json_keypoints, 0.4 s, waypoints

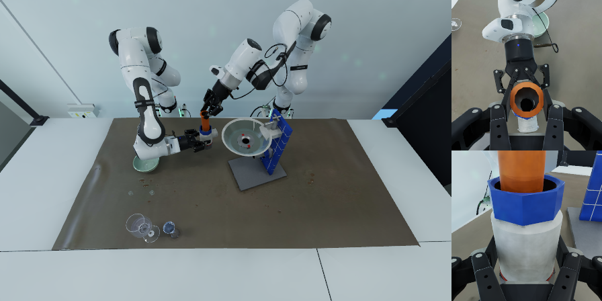R 422 -109 142, -45 87 -20, 89 46 0, 66. L 418 -107 303, 21 -57 -79, -94 -34 0, 44. Camera 1044 -33 878, -59 3 -81, 2 100 2
{"right": {"points": [475.6, -213.7, 165.5, 383.2, -129.2, 141.6, 460.0, -89.5, 141.5]}, "left": {"points": [392.0, -37.9, 397.9, 387.6, -117.6, 302.8, 447.6, -95.7, 303.0]}}

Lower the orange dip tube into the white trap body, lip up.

{"right": {"points": [475.5, -212.8, 165.5, 400.7, -119.3, 141.4, 441.8, -97.8, 141.5]}, "left": {"points": [392.9, -36.3, 392.8, 408.8, -111.0, 299.5, 430.9, -102.7, 299.6]}}
